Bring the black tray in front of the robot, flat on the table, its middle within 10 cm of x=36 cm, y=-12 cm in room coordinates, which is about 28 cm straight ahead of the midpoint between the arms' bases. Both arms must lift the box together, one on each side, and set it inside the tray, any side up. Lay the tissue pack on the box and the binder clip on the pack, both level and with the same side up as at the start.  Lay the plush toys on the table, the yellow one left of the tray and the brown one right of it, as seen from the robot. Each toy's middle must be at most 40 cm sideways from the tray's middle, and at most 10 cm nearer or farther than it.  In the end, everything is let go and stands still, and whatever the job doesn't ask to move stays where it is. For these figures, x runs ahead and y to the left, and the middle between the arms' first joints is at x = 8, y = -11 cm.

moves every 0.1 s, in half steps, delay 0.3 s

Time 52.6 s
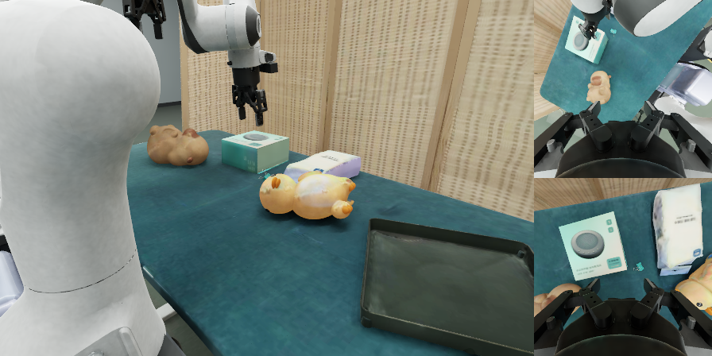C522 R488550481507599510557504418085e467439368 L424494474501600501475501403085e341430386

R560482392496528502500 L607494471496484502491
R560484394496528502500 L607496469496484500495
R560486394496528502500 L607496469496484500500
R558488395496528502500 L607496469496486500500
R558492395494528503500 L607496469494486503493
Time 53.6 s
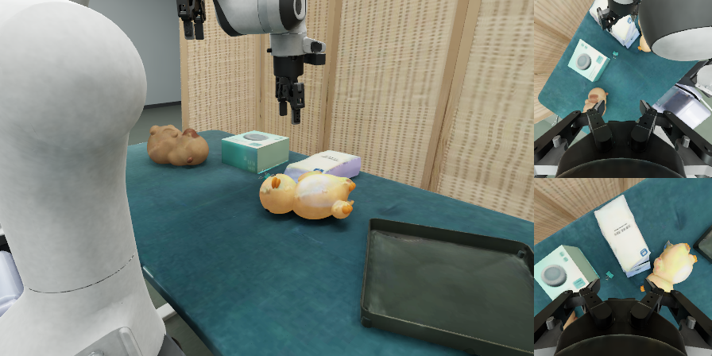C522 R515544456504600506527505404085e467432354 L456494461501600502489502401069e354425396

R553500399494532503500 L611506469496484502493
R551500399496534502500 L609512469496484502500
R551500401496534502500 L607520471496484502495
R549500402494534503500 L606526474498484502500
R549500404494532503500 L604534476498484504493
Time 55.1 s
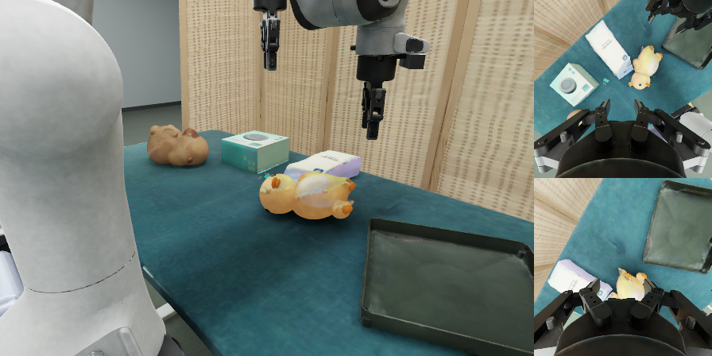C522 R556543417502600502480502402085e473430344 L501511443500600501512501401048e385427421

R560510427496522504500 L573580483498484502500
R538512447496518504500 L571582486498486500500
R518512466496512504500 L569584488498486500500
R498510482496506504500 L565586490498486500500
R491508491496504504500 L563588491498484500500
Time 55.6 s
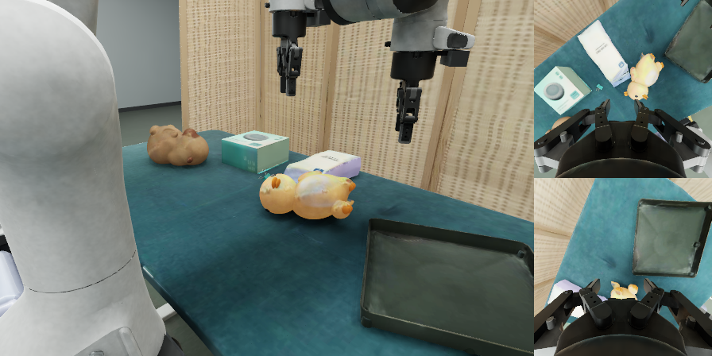C522 R568542404502600501468501405085e476431342 L511524439500600500518500402048e395433428

R489508489496504504500 L563590491498486500500
R487508489498504504500 L561592491498486502500
R489506491 L558588493500486502500
R493506493 L552580496500488500500
R493504493 L548568498500488500500
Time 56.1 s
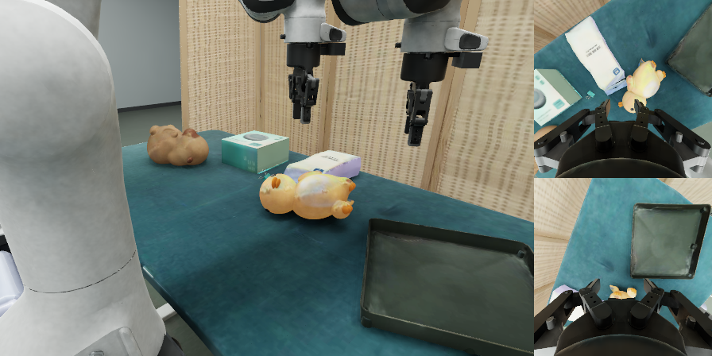C522 R571543401501600500466500406085e477431343 L519540436501600500524500403048e405439432

R495502495 L538546502500490500500
R496502496 L533538504500492500500
R496500498 L531532504500492500500
L529532503502492500500
L529532503502492500500
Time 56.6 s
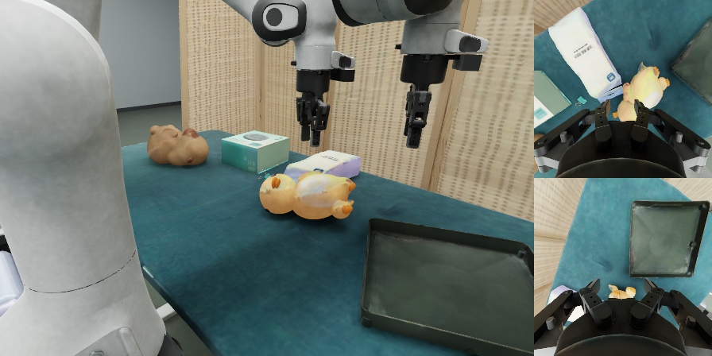C522 R570543401499600500464499407085e478431342 L524552434500600499528499404048e413446434

L526532501502492500500
L526532501500494500500
L527532503500494500500
L525530505500494500500
L523526505502492500500
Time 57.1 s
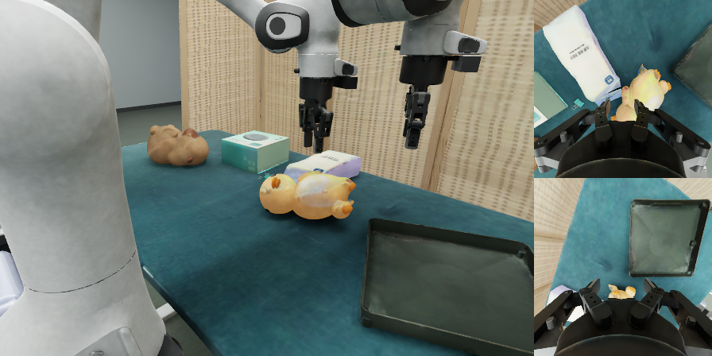C522 R569544401499600500464499407085e478431342 L526556433500600499529499404048e415448434

L521520506502494500500
L521514506502494502500
L519512506500494502500
L519512506500494502500
L515512506500494502500
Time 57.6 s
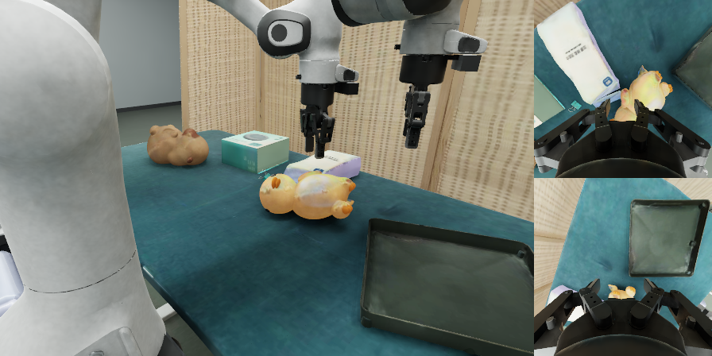C522 R569543401499600500464499407085e477431342 L527558433500600499530499404048e417450434

L511512505
L506508503
L502504500
hold
L498496500
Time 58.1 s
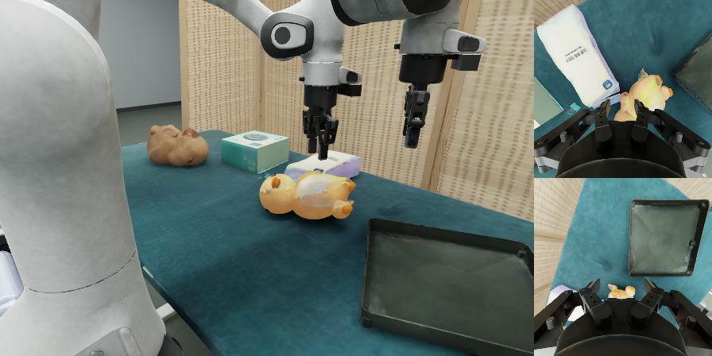C522 R569543400499600500464499407085e477431342 L529560434501600499532499405048e418452435

L498496500
L496496500
L496498500
L496498500
L496498500
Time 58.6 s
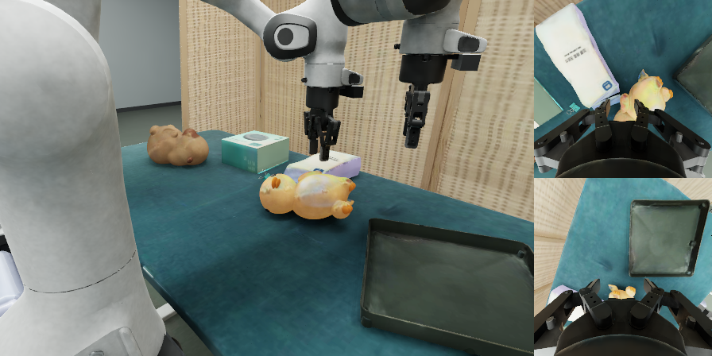C522 R569543401500600500464500407085e477431342 L530560434500600499532499405048e419453435

L496498500
L496498500
L496498500
L496498500
L496498500
L496498500
L496498500
L496498500
L496498500
L496520500
L494544501
L496562500
L504574500
L512572497
L515564494
L517544494
L518528496499498494500
L518518496499498494460
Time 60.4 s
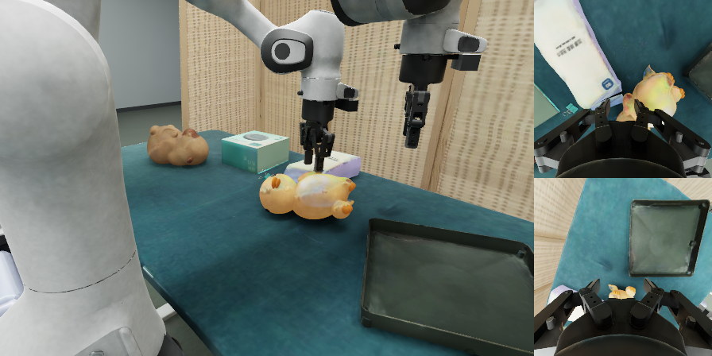C522 R569543401500600500464500407085e477431342 L527568434498600500532501405048e420455435

L518514496499498494460
L516514496499498494460
L516516496500498496466
L512516499500498496476
L510516497500498498481
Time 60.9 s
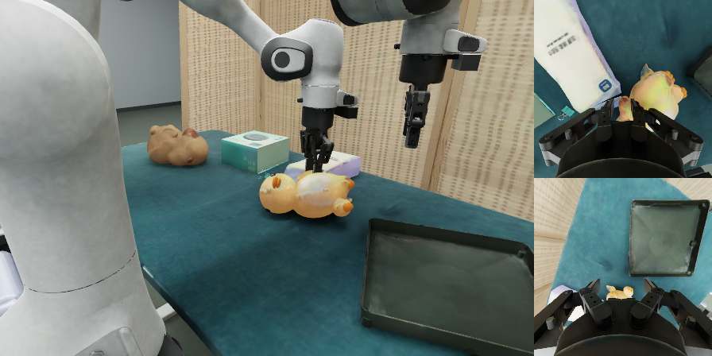C522 R569543401500600500464500407085e477431342 L528571434498600499531500405029e422456435

L508498497500498498482
L506480497500498500482
L506460497
L506440499
L504442500
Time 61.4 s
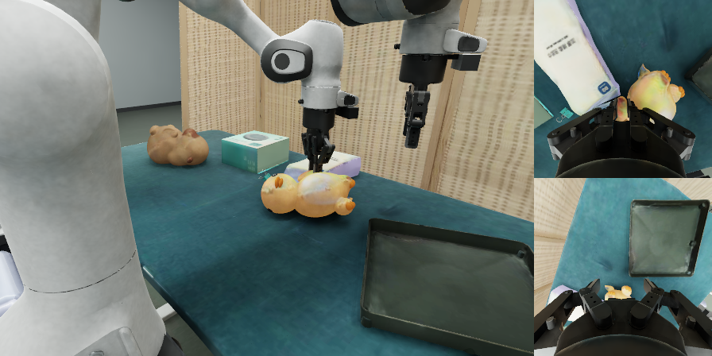C522 R569543401500600500464500407085e477431342 L529572434500600500532500405018e422457435

L498448498
L494462497
L491472495
L489476493
L489478493
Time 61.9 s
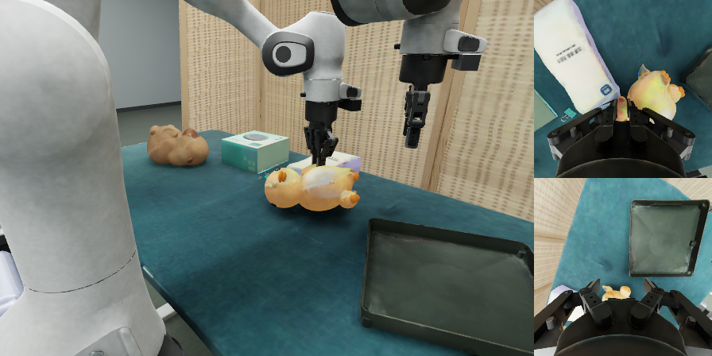C522 R569543401500600500464500407085e477431342 L531567435502600501532500405018e421455435

L493478493
L497482494
L500488496
hold
hold
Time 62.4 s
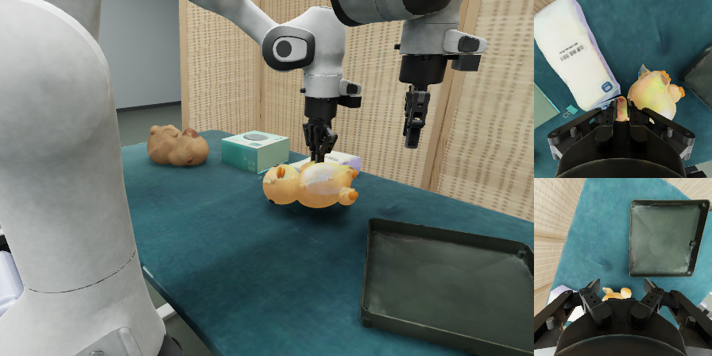C522 R569543401500600500464500407085e477431342 L529565434500600500533500406017e420454434

L500506500
L500506502
L500504502
L500504502
L500504502
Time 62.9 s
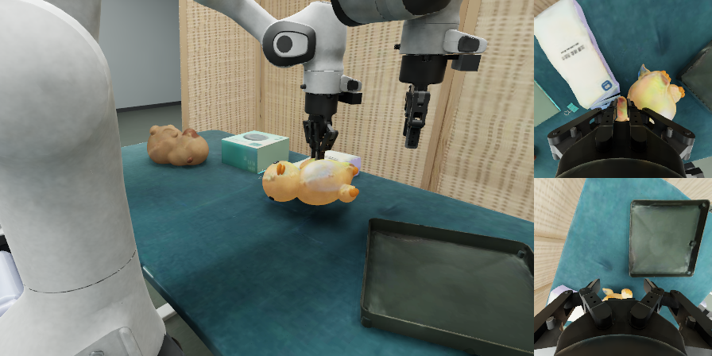C522 R569543401500600500464500407085e477431342 L529564434499600500533500406017e420454434

L500504502
L500504502
L500504502
L500504500
hold
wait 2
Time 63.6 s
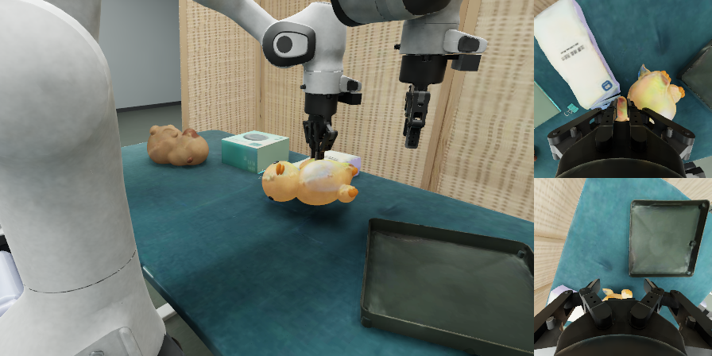C522 R569543400500600500464500407085e477431342 L529564434499600500533500406017e420454434

L479490509500502498490
L458480517
L431474528500506498490
L409466535502508498490
L396466536502508498490
L389468535504508498490
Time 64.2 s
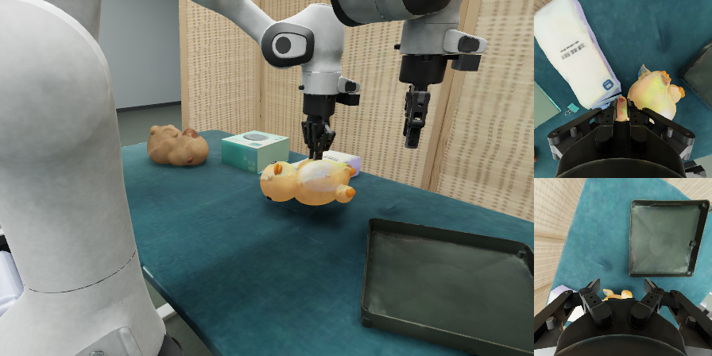C522 R569543400500600500464500407085e477431342 L527564435499600499532499405017e419453435

L385474534504508498490
L385478532504510498490
L385482532504510498490
L385486532504510498490
L387486531504510496490
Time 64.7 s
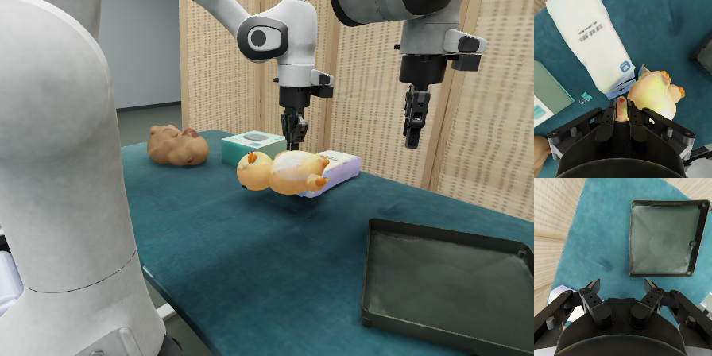C522 R569543400500600500464500407085e477431342 L513561443499600498527498404017e408443436

L387488531504510496490
L387486533504512496490
L387486533506512497490
L389486533506512497490
L391486533506512497490
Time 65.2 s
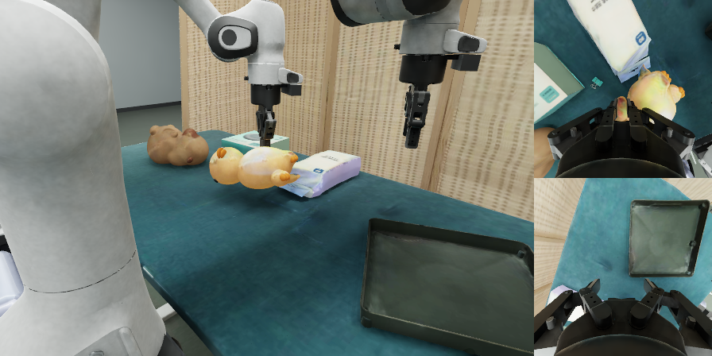C522 R569543401500600500464500407085e477431342 L495561449499600497521497402017e397435433

L391486533505512495490
L391486535505512495490
L392486537506512497490
L392486537506510497490
L392486539508510497490
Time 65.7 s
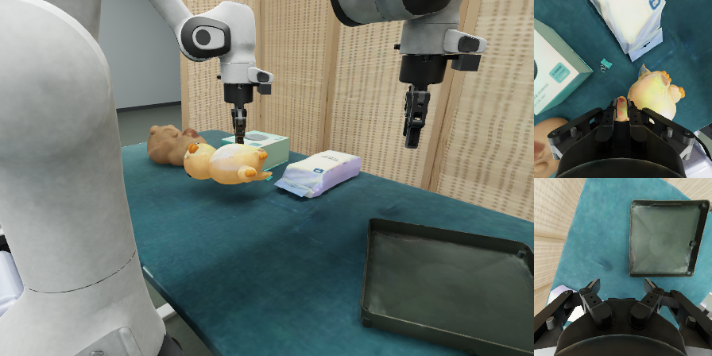C522 R569543401500600500464500407085e477431342 L478560456499600497513497401017e387429429

L392486539507510495490
L392486539507512495490
L394486537506512497490
L394486537506510497490
L396486536506510497490
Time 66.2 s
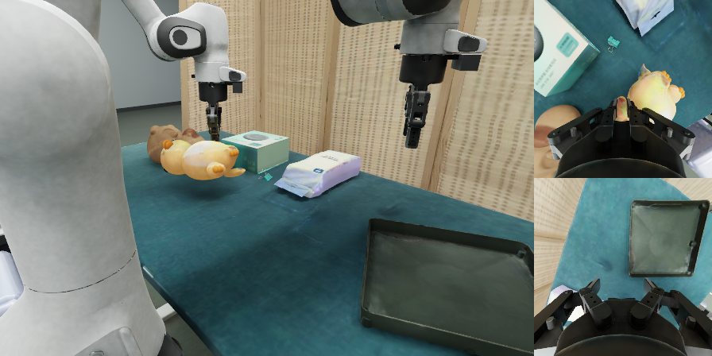C522 R569543401500600500464500407085e477431342 L461560463499600497505497400017e379426423

L396488536505510495490
L396488536507510495490
L398490536507510495490
L397492534506510497490
L399494534506510497490
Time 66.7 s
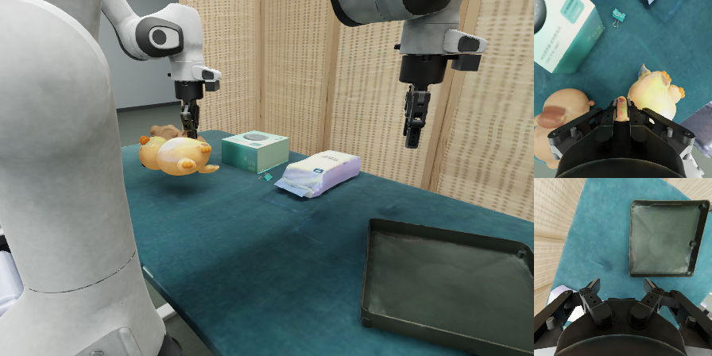C522 R569543401500600500464500407085e477431342 L443560470498600497498497400017e371424417

L399496534506508497490
L401504534506508497490
L407508531506508497490
L428506523506506497490
L444516517506506497490
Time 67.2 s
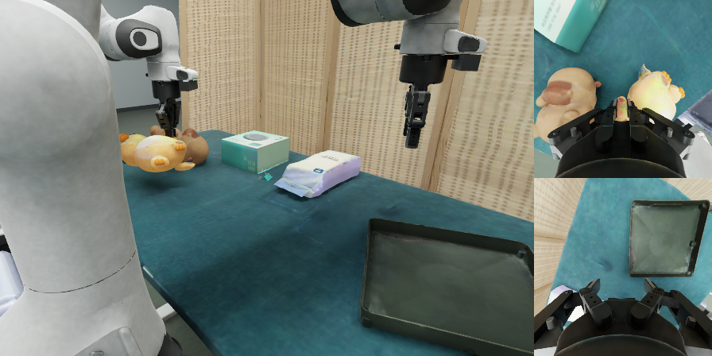C522 R569543401500600500464500407085e477431342 L426561477499600497492497400017e365423413

L457522513508506499490
L465526510506504499490
L469528510506504501490
L477522509
L483522508
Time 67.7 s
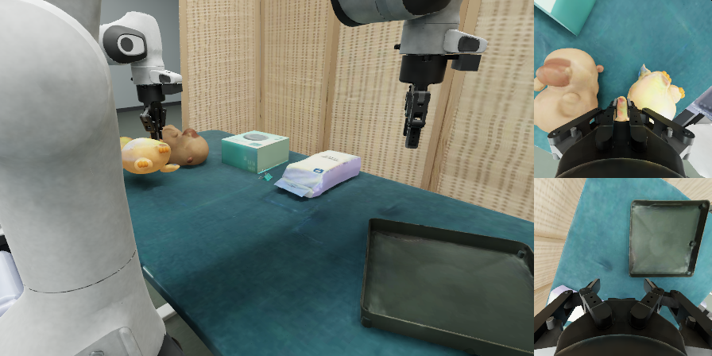C522 R569543401500600500464500407085e477431342 L415564481500600497489497401017e363423413

L489522507
L491522507
L491524505
L491524505
L491524505
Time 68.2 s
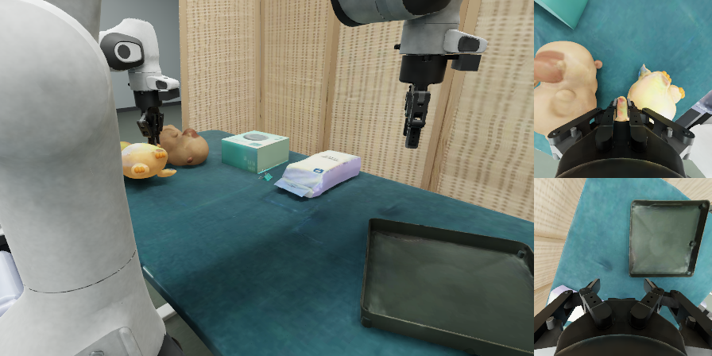C522 R569543401500600500464500407085e477431342 L413568481500600498488498401017e365423416

L491518505504502500532
L491512505504502500532
L491506505504502500530
L489504505504500500521
L488502503502500502512
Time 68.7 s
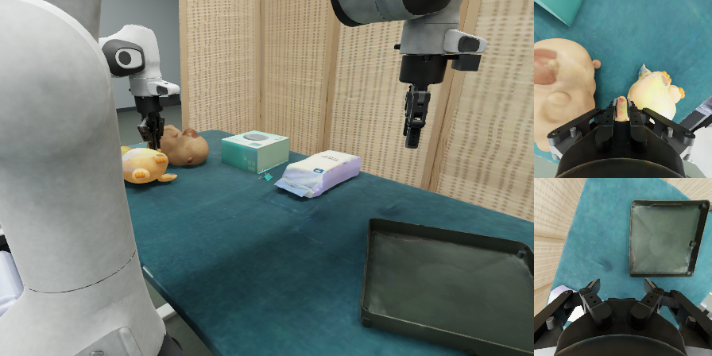C522 R569543401500600500464500407085e477431342 L413571481500600498488498401023e367423419

L488502503
L490502503
L494502501
hold
hold
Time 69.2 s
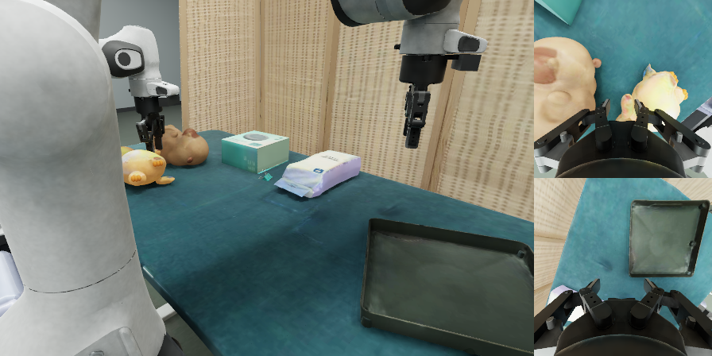C522 R569543401500600500464500407085e477431342 L412571482500600499488499401049e367423420

hold
hold
hold
hold
hold
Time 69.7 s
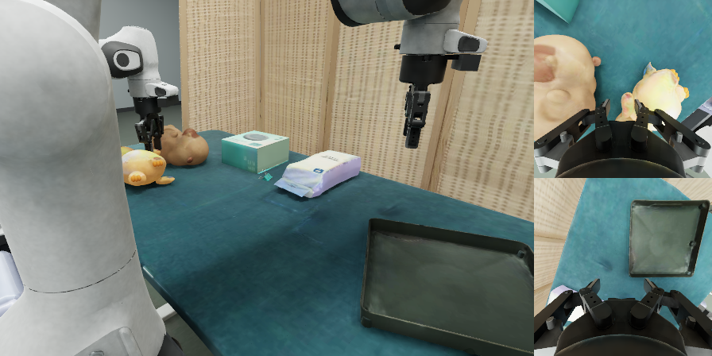C522 R569543401500600500464500407085e477431342 L411572482500600499487499401049e367423420

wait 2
R512500484498500500500 L502476500
R527500471 L502452500
R536506460494500503490 L502426500500504500500
R541514453492500503490 L502406500500510500500
R534532460493500505481 L506394503500518498500
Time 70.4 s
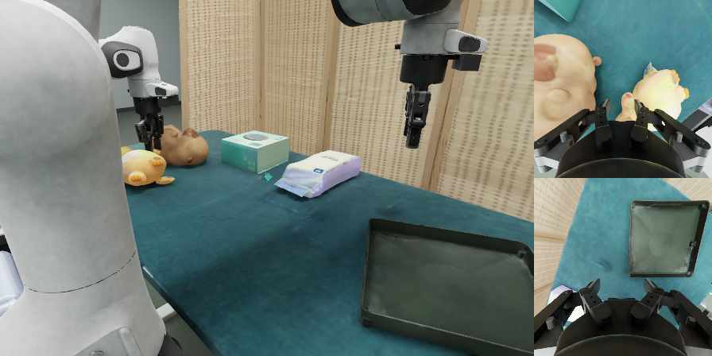C522 R570543400500600500464500407085e478431342 L411571482500600499488499401049e366423419

R525548469491500505488 L510390503500528498500
R516560478491500507478 L517394510498534498500
R512564484491500505487 L526402517498540498500
R513566488493500505478 L538416530496544498500
R515566490492500503486 L547432539496546500500
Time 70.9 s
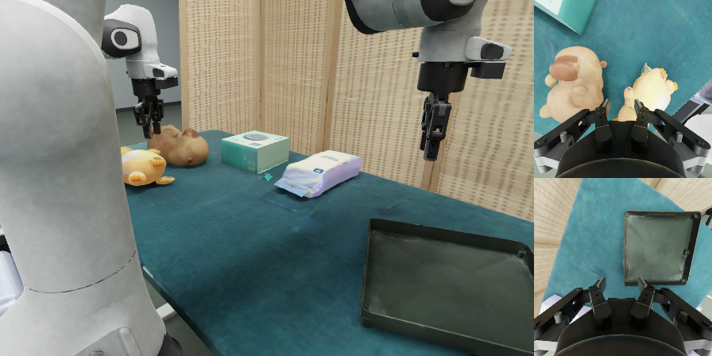C522 R576548393499600496464496407063e482433343 L412557484499600501481501402049e359423408

R517566492494502501493 L556454548494546501500
R517566492494502501500 L563472555494546501500
R515562494494502501500 L563488557492544503500
R514556496 L559500554492538503500
R514546498 L552504546491532505500
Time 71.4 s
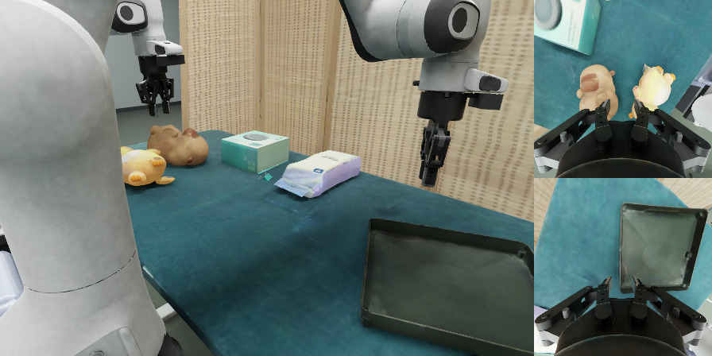C522 R576560391495599490466489407040e488438347 L419544491501600503458503409049e357423405

R512530501 L538504532492524503500
R510522501498504498500 L531502527492520503500
R510518501498506498500 L529498523492516503500
R510518501498506496500 L527496521494516503500
R508518501498506496500 L524494519494514503500
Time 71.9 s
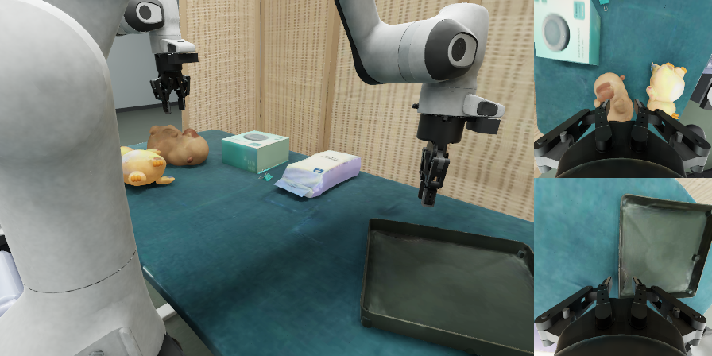C522 R577569390494599488467487406040e493442349 L427544499501600502443502418049e363423415

R508518501498506496500 L524496517494514503500
R506518501 L522496516494514503500
R506518501 L522496516494514503500
R506516501 L520496512494512501500
R506512501 L517496508494510501500
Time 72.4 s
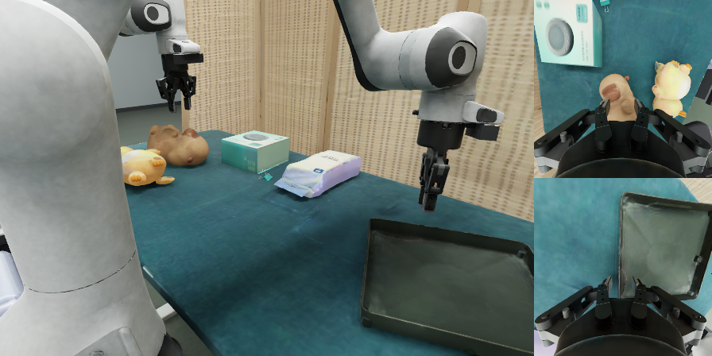C522 R578572389494599487467485407040e494444350 L430544503500600502439502421049e366423419

R506506501 L513496505494508501500
R506504503 L510496501494508501500
R506502503 L510496499494508501500
R504502504 L510496499494508501500
L508496499494506501500
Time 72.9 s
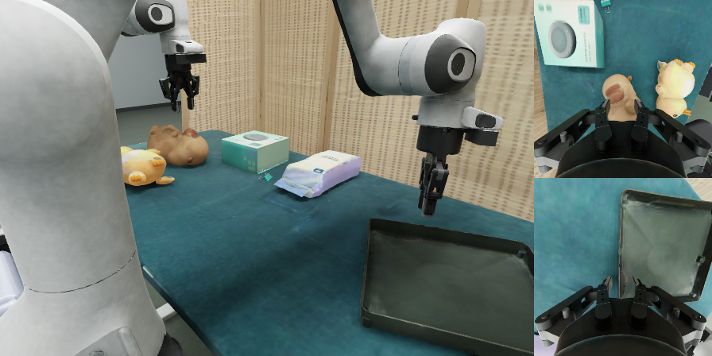C522 R578574389494599486467485407040e495445351 L432544504500600502437502422049e367424421

L508498499
L506500499
L504500498
hold
hold
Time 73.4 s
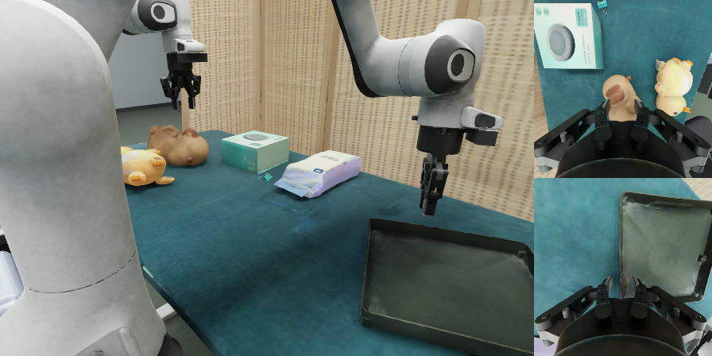C522 R579574390495599486465486408040e495445351 L433543505499600500434500425049e368424422

hold
hold
R500520500
R500540500
R500558500
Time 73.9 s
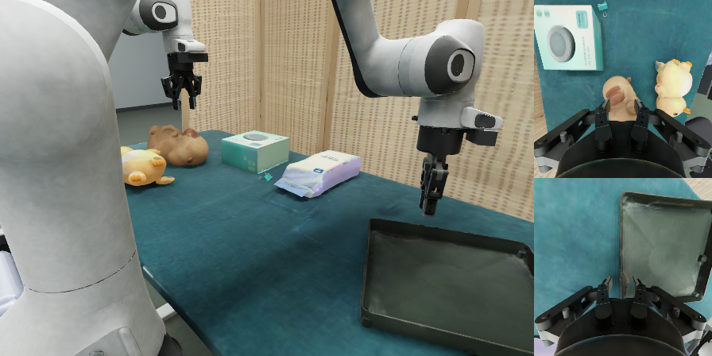C522 R579575390495599486464486408040e496445351 L433543505500600499434499425049e368424423

R500566498
R500558498
R502546500
R504526500
R504510502
R504502502500500500460
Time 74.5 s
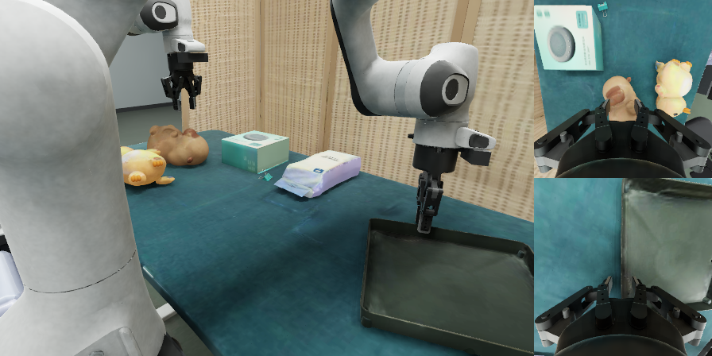C522 R578584389495599486465485408040e499449353 L433543505500600499434499425049e368424423

R504498500500500500460
R502498500500500500463
R502500498500500502472
R500502498500500502481
R500502498500500502490
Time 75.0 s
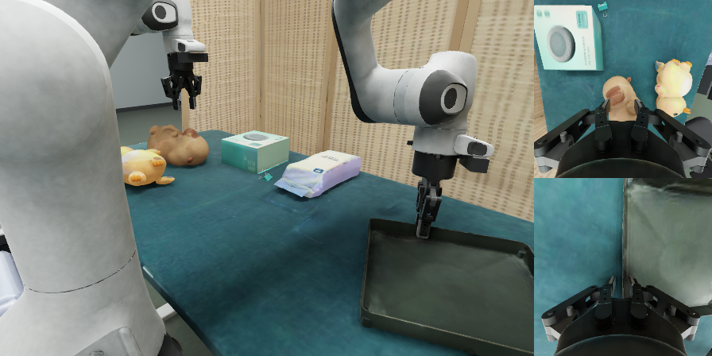C522 R579587390495599486465486407023e500451354 L433543505500600499434499425049e368424423

R498486498
R498470498
R498448498
R498430498
R493434495
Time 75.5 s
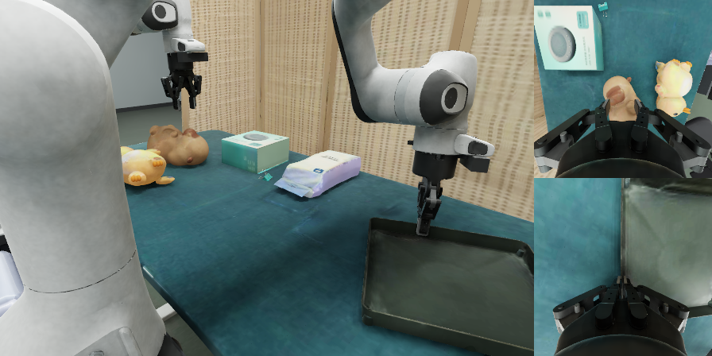C522 R579587390495599486465486408004e500451354 L433543505500600499434500425049e368424422

R489446493
R485462492
R483474492
R483478490
R485480492
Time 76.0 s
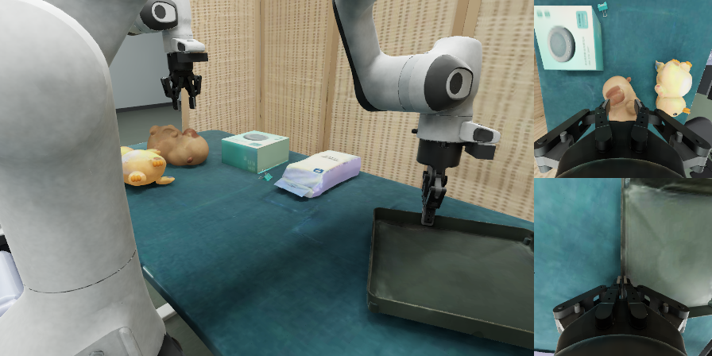C522 R581581391496599487464486408004e498449353 L433543504500600499434499425049e368424422

R487484495
R490490497
R492496499
R494500501
R498504500
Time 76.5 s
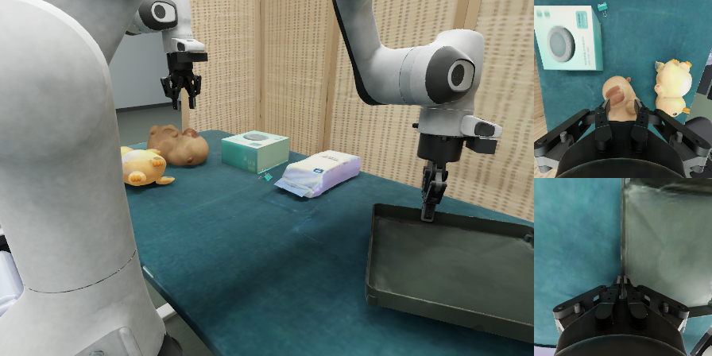C522 R580578390495599486464485408004e497447352 L433543504500600499434500425049e368424422

R500504502
R502502504
R502502504
R502502504
R504502504
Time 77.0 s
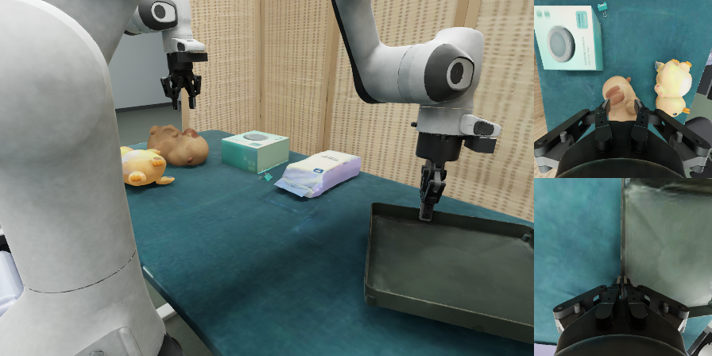C522 R578578389494599486465485408004e496446352 L433543504500600499434500425049e368424422

R504502504
R504502504
R504502504
R504502502
R504502502
R504502502
R504502502
R504502502
R504502502
R484496516500502498496
R463490530500504498496
R441484543500506498496
R423480551500510498496
R412476553498512498496
R405476549498512498496
R405478545498514498496
R406480541498514498496
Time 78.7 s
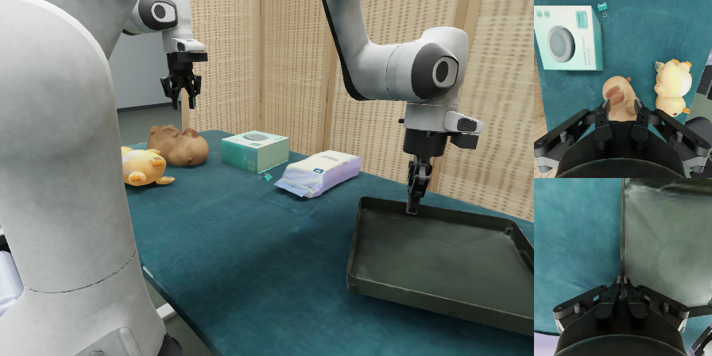C522 R573577396494599487464486408004e494445353 L433543504500600499434500425049e368424422

R408482539498516498496
R408482539498516498496
R408484541498516498496
R408486541498516498496
R408488541498516498496
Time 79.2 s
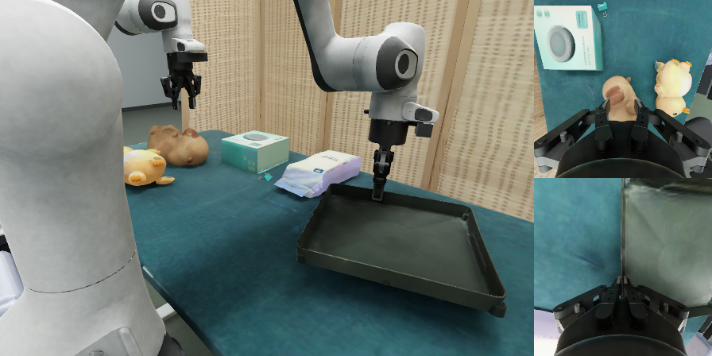C522 R558574407493599487459486410004e488441355 L433543504500600499434500425049e368424422

R410490541498516498496
R410490541498516498496
R410490541498516498496
R410492541500518496496
R412492539500518496496
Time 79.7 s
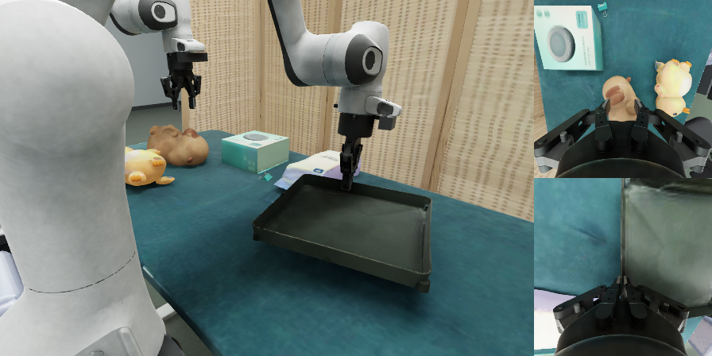C522 R544573417492599488454485413004e482439357 L433543504500600499434500425049e368424422

R412494539498518496496
R412494539498516498496
R412494540498516498496
R412496540498516498496
R414496538498518498496
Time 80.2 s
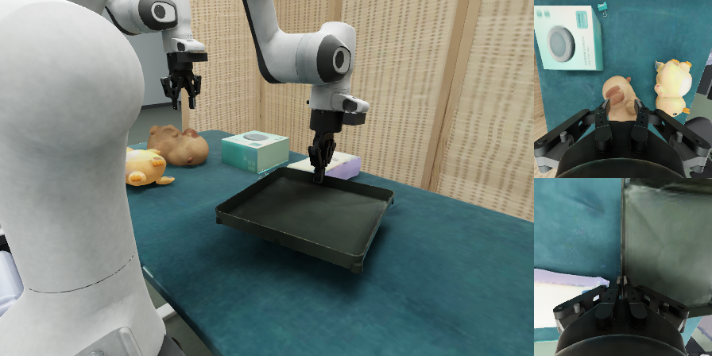C522 R529573428491599488447485416004e477438359 L433543504500600499434500425049e368424422

R414498538498518498496
R414498540498516498496
R416500540498516498496
R416502542498516498496
R419506546498516498496
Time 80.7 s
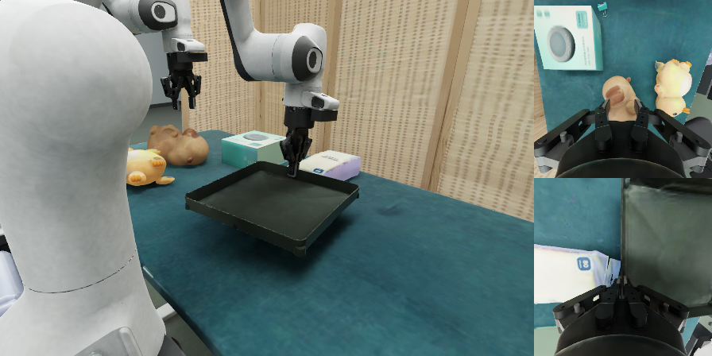C522 R514573438490599489441485420004e473438362 L433543504500600499434500425049e368424422

R419508548498516498496
R421512551498516498496
R422518553498514498496
R424524555498514498496
R428532555498514498496
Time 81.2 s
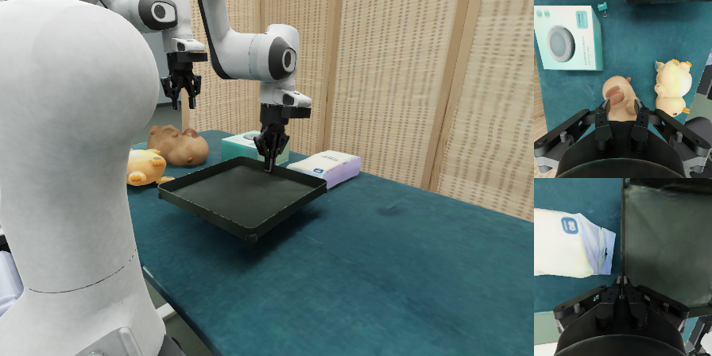C522 R499572446490599489436485424004e469438365 L433543504500600499434500425049e368424422

R437538550498512498496
R450536540498510500496
R469542528498510500496
R482542518498508498496
R491540511498508498496
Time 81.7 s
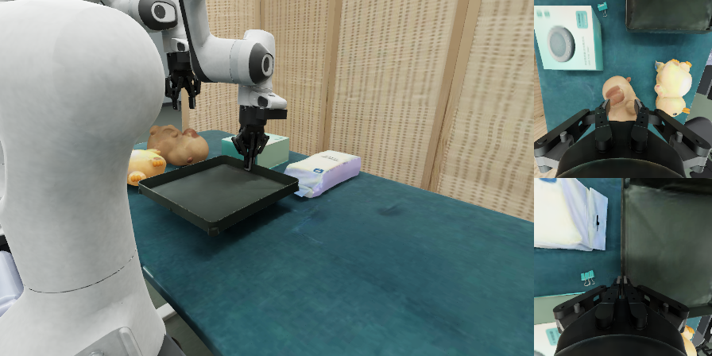C522 R486575455490599490433486427004e467441370 L433543504500600499434500425049e368424422

R493538507498506498496
R495534507498506498496
R495530507498506498496
R497524506498506498496
R496524504498506496496
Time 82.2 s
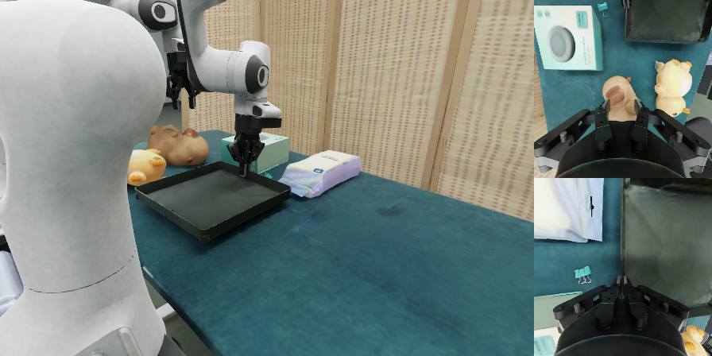C522 R483581457489599490432485428004e467444374 L433543504500600499434500425049e368424422

R496524504498504496496
R496524504
R496520504498504496536
R498516504498504496536
R498512502498504496534
